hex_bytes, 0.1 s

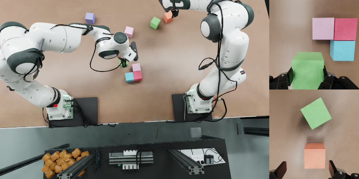R 280 1126 839, 3 100 3, -48 -1 88, 89. L -74 1110 430, -1 100 2, 16 2 -99, 58. Camera 1242, 0 98 20, 100 0 0

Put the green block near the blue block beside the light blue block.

7DE8187FE7F17FB8010177FC7FF7FF800800800CA4
